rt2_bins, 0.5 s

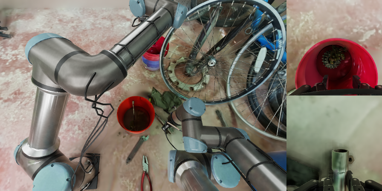R 215 -157 19, -1 17 -99, -58 80 14, 27. L 715 -109 214, 7 -6 -100, 100 0 7, 50. Camera 63 11 743, 44 -6 -89, -6 -100 3

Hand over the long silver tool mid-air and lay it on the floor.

0 129 128 141 128 128 128 255 128 128 128 128 128 128 110
